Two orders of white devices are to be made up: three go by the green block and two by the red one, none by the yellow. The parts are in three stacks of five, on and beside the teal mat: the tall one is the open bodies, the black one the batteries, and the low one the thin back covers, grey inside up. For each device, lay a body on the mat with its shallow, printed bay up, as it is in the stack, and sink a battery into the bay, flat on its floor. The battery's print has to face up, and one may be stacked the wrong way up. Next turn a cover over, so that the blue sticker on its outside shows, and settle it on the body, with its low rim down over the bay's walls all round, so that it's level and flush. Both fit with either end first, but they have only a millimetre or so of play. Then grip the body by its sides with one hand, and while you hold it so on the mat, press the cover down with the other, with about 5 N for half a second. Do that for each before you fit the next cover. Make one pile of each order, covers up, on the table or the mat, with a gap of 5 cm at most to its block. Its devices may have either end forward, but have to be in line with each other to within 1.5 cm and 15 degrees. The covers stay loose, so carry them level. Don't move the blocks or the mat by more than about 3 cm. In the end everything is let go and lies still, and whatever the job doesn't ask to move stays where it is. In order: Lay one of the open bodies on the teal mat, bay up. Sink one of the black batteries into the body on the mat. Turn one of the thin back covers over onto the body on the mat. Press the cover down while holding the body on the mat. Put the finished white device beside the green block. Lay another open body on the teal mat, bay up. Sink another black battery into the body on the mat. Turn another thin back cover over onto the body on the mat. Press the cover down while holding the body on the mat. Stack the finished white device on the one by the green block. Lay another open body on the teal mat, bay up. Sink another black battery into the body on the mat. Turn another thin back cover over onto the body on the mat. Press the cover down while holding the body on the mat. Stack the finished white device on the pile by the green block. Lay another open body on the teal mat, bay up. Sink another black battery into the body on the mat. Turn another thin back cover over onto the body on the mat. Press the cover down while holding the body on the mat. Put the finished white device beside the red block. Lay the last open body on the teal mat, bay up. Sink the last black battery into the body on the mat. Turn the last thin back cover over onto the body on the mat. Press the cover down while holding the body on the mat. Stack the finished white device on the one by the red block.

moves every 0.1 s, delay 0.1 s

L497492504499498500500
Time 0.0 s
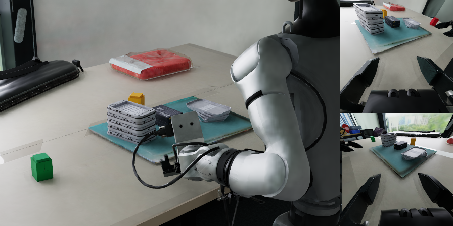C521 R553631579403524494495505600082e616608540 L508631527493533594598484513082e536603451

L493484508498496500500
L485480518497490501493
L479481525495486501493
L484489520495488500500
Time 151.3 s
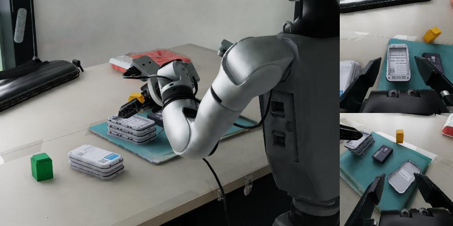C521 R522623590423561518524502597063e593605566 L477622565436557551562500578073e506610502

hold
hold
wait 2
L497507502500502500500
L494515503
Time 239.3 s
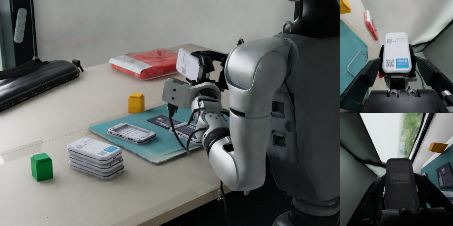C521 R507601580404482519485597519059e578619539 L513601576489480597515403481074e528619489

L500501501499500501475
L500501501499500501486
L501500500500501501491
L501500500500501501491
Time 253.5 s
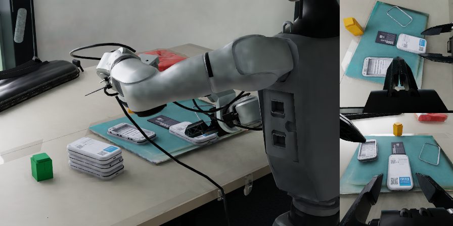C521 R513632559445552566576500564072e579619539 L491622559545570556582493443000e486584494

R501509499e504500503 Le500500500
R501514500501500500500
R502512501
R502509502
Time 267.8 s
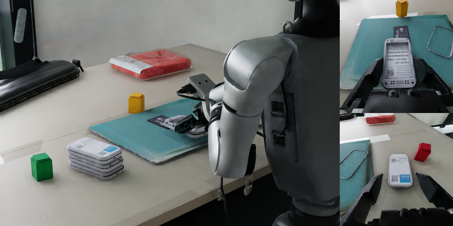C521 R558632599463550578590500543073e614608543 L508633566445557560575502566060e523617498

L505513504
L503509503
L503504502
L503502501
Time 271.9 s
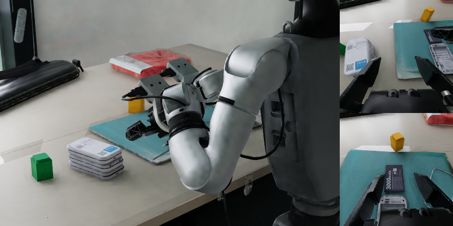C521 R496631584445561558572499569064e564609556 L484624540448556564578499563074e511612473

R490499495 L492494499502497502500
R492496496 L497497500
R494495497
R494494497501498502500
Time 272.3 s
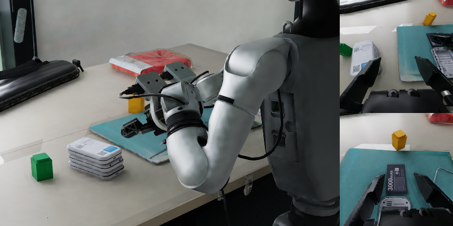C521 R495633583446561558572499569064e563609555 L482622539445554564576500565074e510611473

R494494497501498502500
R495494497
R496495498
R497497498
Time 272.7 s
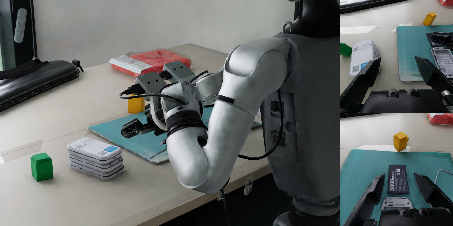C521 R494632583444560557571500570064e563608555 L482622540445554564576499565074e510611473

R498498499
hold
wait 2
R500505499
R501511498
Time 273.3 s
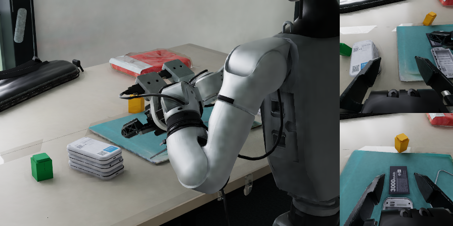C521 R494631583443559557571500570064e562608555 L482622540445554564576500565074e510611473

R501514498
R502516499
R501511500
R502508500
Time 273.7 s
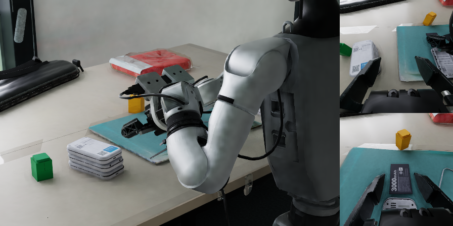C521 R493634582443559557571500571064e563609555 L482622540445554564576500565074e510611473

R502505500
R502504500
R502504500
R502504500
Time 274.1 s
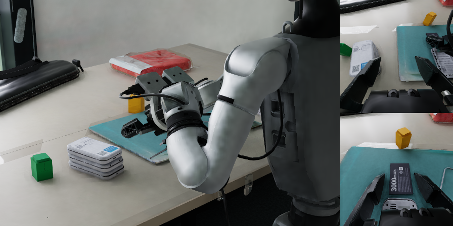C521 R493635582443559557571500571064e563609554 L482622540445554564576500565074e510611473

R502503500
R501502500
R501501500500501500474
R500500500500501500474
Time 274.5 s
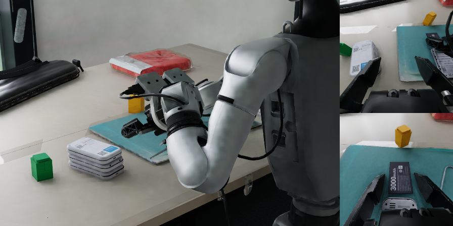C521 R494636582443559557571500570058e563609554 L482622540445554564576500565074e510611473

R500500500500501500486
R500500500500500500491
R500500499500500500491
R500500500500500500491
R500497500
R500493499
R503483496
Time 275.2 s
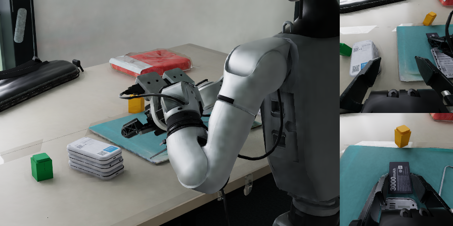C521 R494636582444559558572499570047e563610554 L482622540445554564576500565074e510611473

R505474494
R515477485500501500490
R524486479
R526492476501502500490
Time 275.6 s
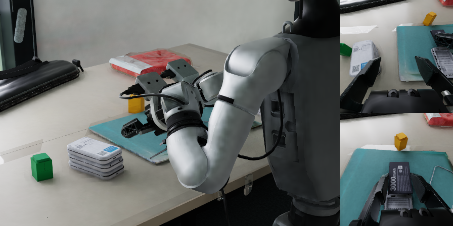C521 R498630579445560559572499569047e564611553 L482622540445554564576500565074e510611473

R521493476
R516496477502501500490
R513498479
R510499482
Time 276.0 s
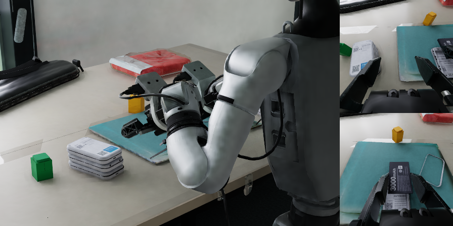C521 R505629572447559561574498567047e569615549 L482622540445554564576500565074e510611473

R509499486e505507481
R505499490e502506482
R504501495
R503501500e502501498 Le499500500
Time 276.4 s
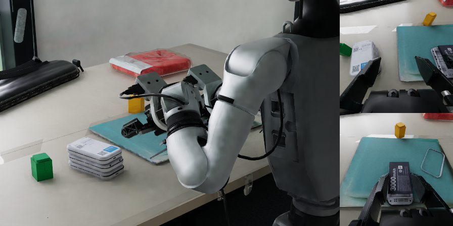C521 R508629566447559560574498567047e571617543 L482622540445554564576500565074e510611473

R502504497
R502505495
R502505495e503501499 Le500500501
R502505495500501500490
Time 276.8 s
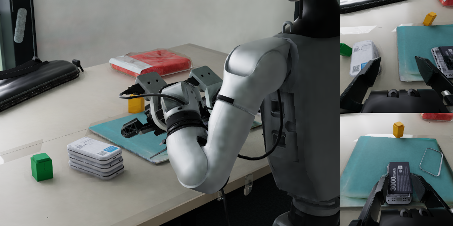C521 R509630566447559561574497567047e572618542 L482622540445554564576500565074e509611473

R503506495
R503506495
R501503496
R501502498
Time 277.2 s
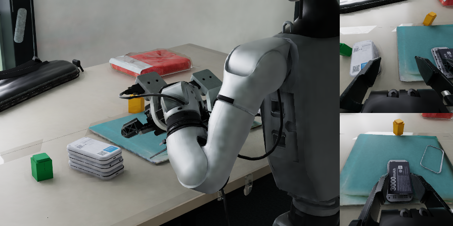C521 R509631565448559562575498566047e573618542 L482622540445554564576500565074e509611473

R501502498
R501502498
hold
hold
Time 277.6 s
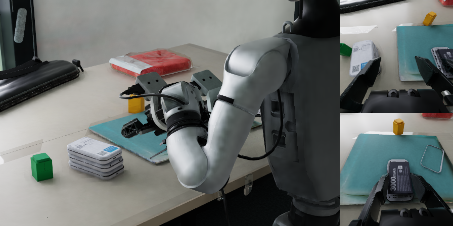C521 R510631564448559562575497566047e573618541 L482622540445554564576500565074e510611473

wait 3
R500502501501500499490
R499505502
R499505502
R499503501
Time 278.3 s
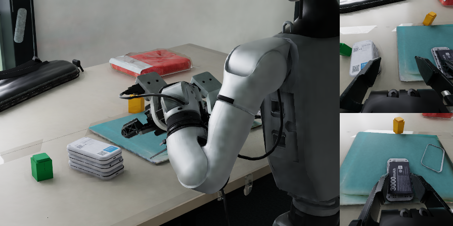C521 R510633564448559562575496566047e574618541 L482622540445554564576500565074e510611473

R500502501
R499501500
hold
Re498499500 Le499500500
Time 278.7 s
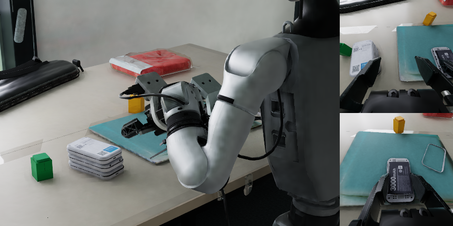C521 R509633565448559562575496567047e574618542 L482622540445554564576500565074e510611473

R498500499
R498500498
R498500498
R498500498499500501490
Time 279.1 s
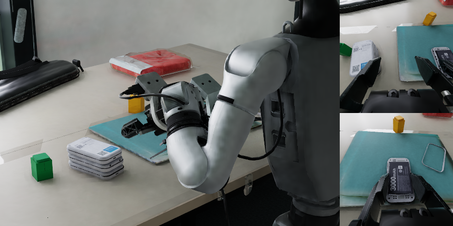C521 R509633565448559562575496566047e574618542 L482622540445554564576500565074e510611473

R499501499498500502490
R500501500497500503490
R500501500498499502490
hold
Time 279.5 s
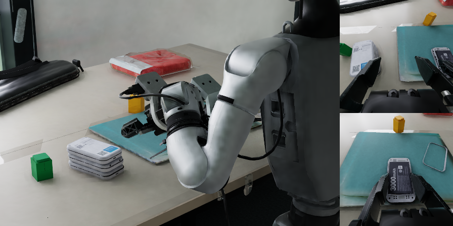C521 R509633564447559561575499566047e574618542 L482622540445554564576500565074e509611473

hold
hold
hold
R500500500499500500514
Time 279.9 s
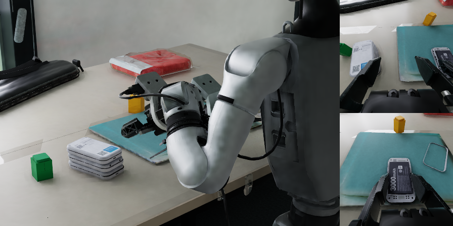C521 R509634564446558561575499567047e574618542 L482622540445554564576500565074e509611473

R500500500500501500511
R501498500500501500507
R500497500
R500497499e499500500 Le499500500
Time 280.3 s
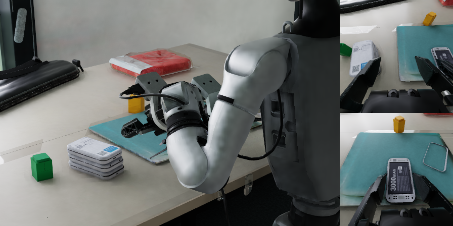C521 R509633564447558561575499566057e574618542 L482622540445554564576500565074e509611473

R500493500
R499488500
R500484506500502500500
R503483512500505500500
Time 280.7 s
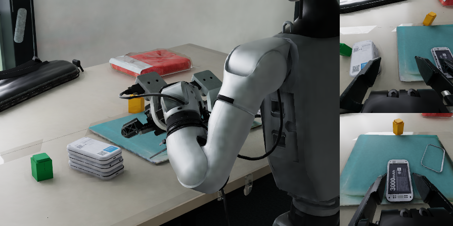C521 R509631565447559561576499566057e573618542 L482622540445554564576500565074e509611473

R508488525500510500515
R511493534500514500515
R508497525500511500508e494499496
R509499527500512499500e492499495
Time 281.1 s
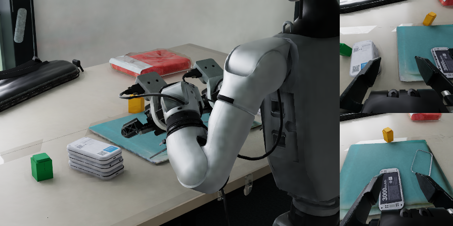C521 R511627572454559567582500557071e571617543 L482622540445554564576500565074e509611473

R511500534501515499500
R510500531501513498500
R509500531500513500500
R510499533500514500500
